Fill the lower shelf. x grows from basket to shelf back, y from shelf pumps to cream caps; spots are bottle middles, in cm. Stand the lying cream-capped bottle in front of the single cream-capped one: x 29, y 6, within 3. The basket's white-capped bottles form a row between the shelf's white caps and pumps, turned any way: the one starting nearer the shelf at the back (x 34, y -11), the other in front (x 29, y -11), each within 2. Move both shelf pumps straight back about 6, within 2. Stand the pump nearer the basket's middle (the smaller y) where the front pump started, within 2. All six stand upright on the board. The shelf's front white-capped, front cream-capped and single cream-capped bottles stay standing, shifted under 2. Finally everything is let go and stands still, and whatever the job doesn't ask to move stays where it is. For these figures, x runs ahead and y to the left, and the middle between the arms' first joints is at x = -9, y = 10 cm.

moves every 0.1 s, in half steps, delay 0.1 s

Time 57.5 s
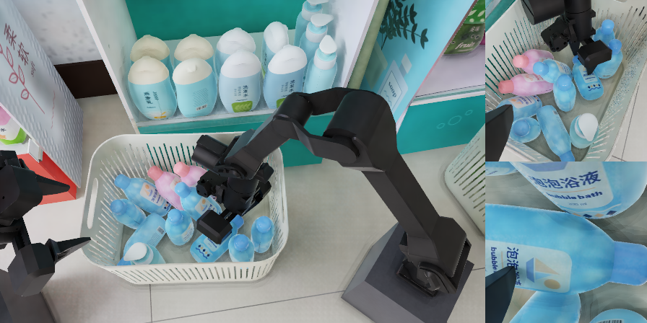C562 R492709321479594473559534574082 L441635301562570535548500413085

R496504486495504503500
R499506487
R500506488
R502506492
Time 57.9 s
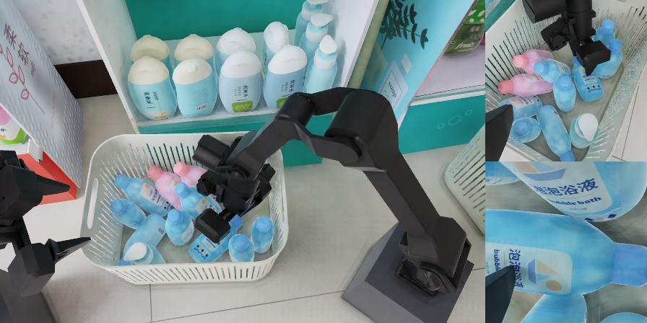C562 R491709321477594473560535572083 L441635301562570535548500413085

R506506494
R507508496
R505506492
R505506492
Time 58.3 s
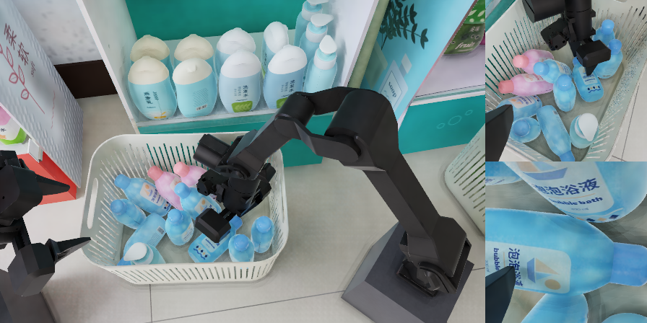C562 R491709321476593472560537571083 L441635301562570535548500413085

R505508492
R505508492
R505506492
R505506492
R505508492
R505508492
R505506492
R505506492
R505508492
R505508492
R505498492
R505488492
R505480492
R502474496
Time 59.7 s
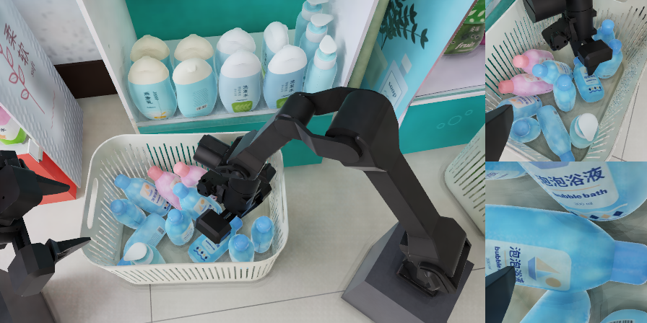C562 R491707319477593471559537571083 L441635301562570535548500413085

R501482497
R502494499
hold
hold
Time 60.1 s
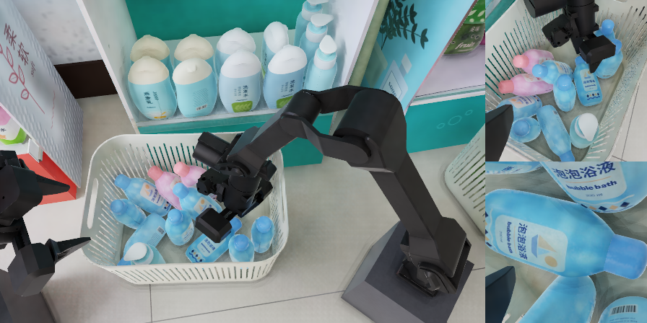C562 R491705319477593471559537571083 L441635301562570535548500413085

R500500500500500500492
R500500500500500500492
hold
hold
hold
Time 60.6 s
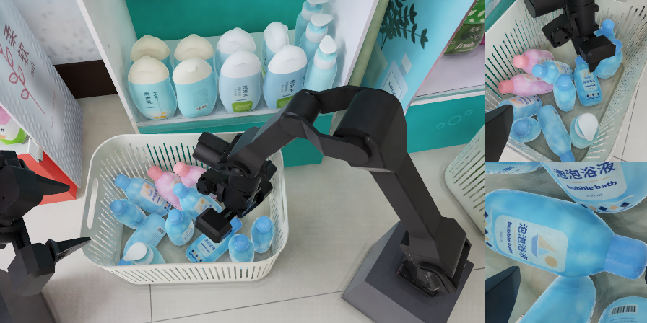C562 R491705319477593471559537571074 L441635301562570535548500413085

hold
hold
hold
R500500500500500500513
R500500500500500500513
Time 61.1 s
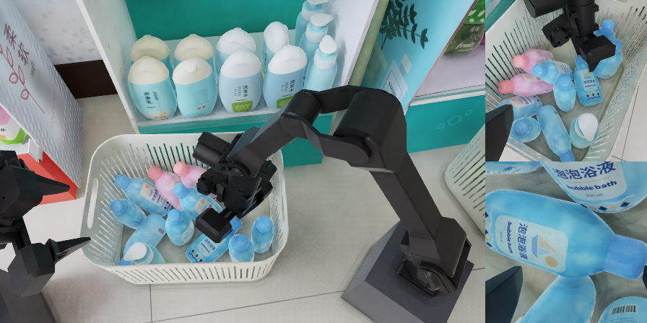C562 R491705319477593471559537571081 L441635301562570535548500413085

R500500500500500500505
hold
hold
hold
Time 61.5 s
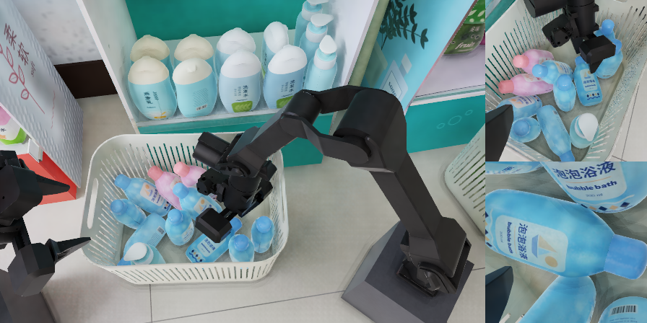C562 R491705319477593471559537571085 L441635301562570535548500413085

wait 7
R501512497496502498500
R501522497492506498500
R502528499494504499500
R502528499
R502524499
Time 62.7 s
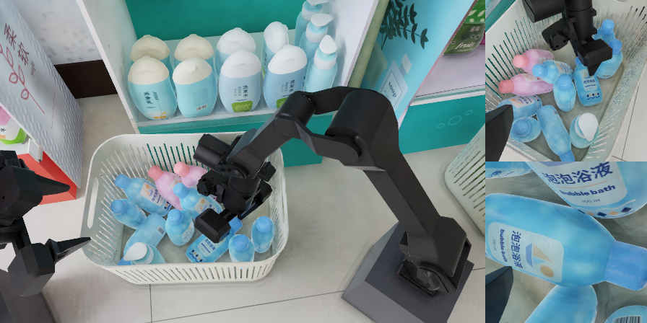C562 R491709319477592469561539569085 L441635301562570535548500413085

R502518499
R499512498497502499500
R499506498498504501500
R496504498497508502500
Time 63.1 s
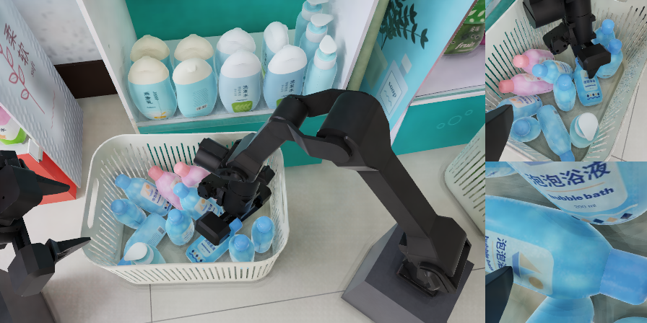C562 R491711319476592468561540568085 L441635301562570535548500413085

R494504494498512504500
R494504494498512504500
R495504496497510502500
R494498494498506501500
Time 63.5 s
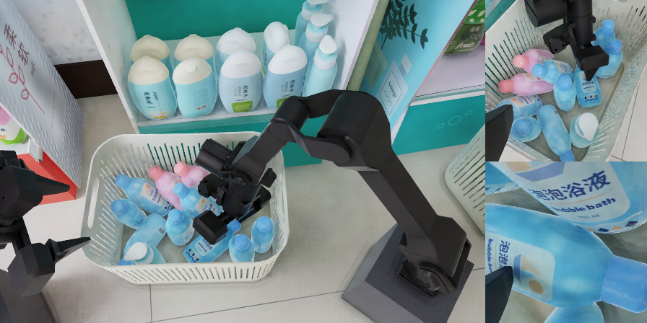C562 R489711319471591469565542563085 L441635301562570535548500413085

R496490493
R496476491
R492464491
R488452489
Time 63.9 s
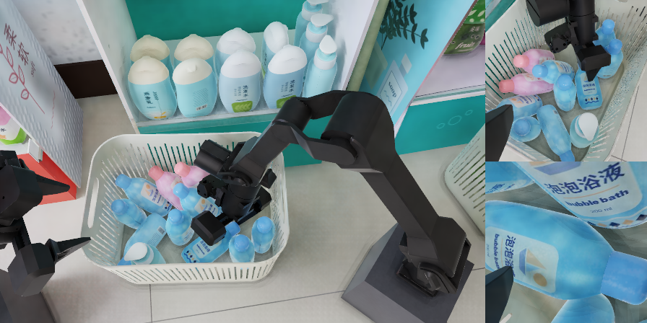C562 R488708317471591469566542562085 L441635301562570535548500413085

R484444486
R476440482
R473442477
R471448473
